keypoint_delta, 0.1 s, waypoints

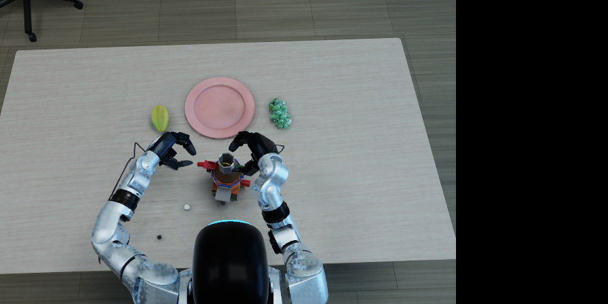R 3 864 338, -90 42 -11, -12 2 99, 50, tips -53 53 120, -53 111 128, -62 41 42. L -118 908 359, 77 61 -20, 25 1 97, 17, tips 5 75 131, 5 96 127, 45 43 58. Camera 1082, -1 92 38, 100 1 0

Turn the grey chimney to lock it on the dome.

R493503500501500491498500506t500500500i500500500 L500500499501501507499500496t500500500i500499500m500500500
